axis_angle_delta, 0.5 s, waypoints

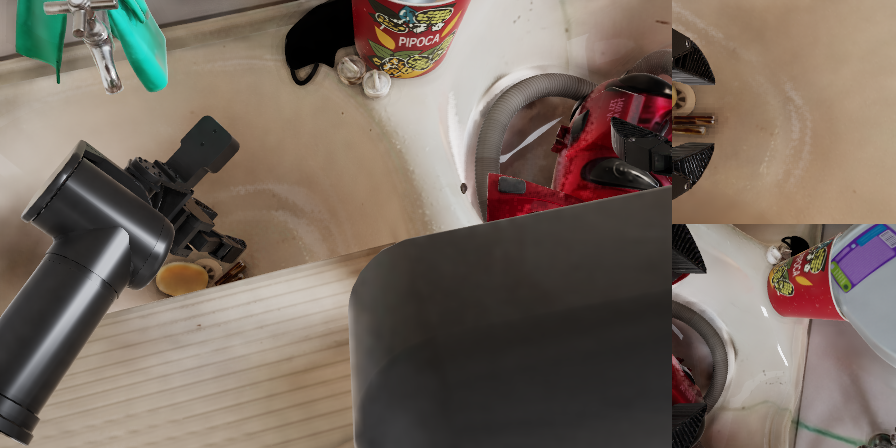R 372 -333 140, 79 22 -57, 26 -96 -1, 105. L 460 146 -129, 17 -34 -93, -87 -49 2, 53. Camera 55 86 751, 39 -10 -91, -25 -97 0

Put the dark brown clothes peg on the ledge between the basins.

left position: -2.5 2.5 -6.6; rotation: 0.38 0.60 -0.70 12.7; gripper: 5.1
